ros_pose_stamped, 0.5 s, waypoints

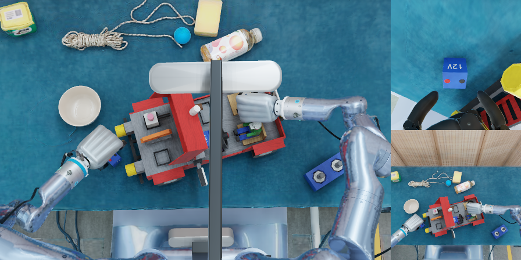R 450 -143 74, 21 -16 -96, -18 96 -20, 6, tips -26 101 103, -49 107 128, -53 87 95, -55 85 65, -70 83 53. L 300 239 59, -23 -28 -93, 76 -66 1, 48, tips 24 95 123, 45 131 140, 38 76 82, 48 75 63, 62 70 51. Camera 49 14 1346, 25 0 -97, 0 -100 0
right_pose: {position: {x: 0.4496, y: -0.1428, z: 0.0743}, orientation: {x: -0.101, y: 0.986, z: -0.092, w: 0.099}}
right_gripper: {position: 0.0058}
right_thumb: {thumb_x: -0.0264, thumb_y: 0.1009, thumb_z: 0.1030}
right_index: {index_x: -0.0485, index_y: 0.1071, index_z: 0.1280}
right_middle: {middle_x: -0.0525, middle_y: 0.0870, middle_z: 0.0951}
right_ring: {ring_x: -0.0551, ring_y: 0.0848, ring_z: 0.0649}
right_little: {little_x: -0.0704, little_y: 0.0827, little_z: 0.0530}
left_pose: {position: {x: 0.3003, y: 0.2390, z: 0.0591}, orientation: {x: 0.895, y: 0.407, z: -0.163, w: 0.081}}
left_gripper: {position: 0.0485}
left_thumb: {thumb_x: 0.0241, thumb_y: 0.0952, thumb_z: 0.1228}
left_index: {index_x: 0.0449, index_y: 0.1309, index_z: 0.1404}
left_middle: {middle_x: 0.0382, middle_y: 0.0760, middle_z: 0.0824}
left_ring: {ring_x: 0.0482, ring_y: 0.0747, ring_z: 0.0633}
left_little: {little_x: 0.0624, little_y: 0.0702, little_z: 0.0511}

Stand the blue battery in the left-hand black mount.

right_pose: {position: {x: 0.4496, y: -0.1426, z: 0.0743}, orientation: {x: -0.101, y: 0.986, z: -0.092, w: 0.099}}
right_gripper: {position: 0.0000}
right_index: {index_x: -0.0485, index_y: 0.1069, index_z: 0.1278}
left_pose: {position: {x: 0.3003, y: 0.2414, z: 0.0521}, orientation: {x: 0.903, y: 0.393, z: -0.161, w: 0.071}}
left_gripper: {position: 0.0553}
left_thumb: {thumb_x: 0.0239, thumb_y: 0.0956, thumb_z: 0.1223}
left_little: {little_x: 0.0623, little_y: 0.0702, little_z: 0.0510}
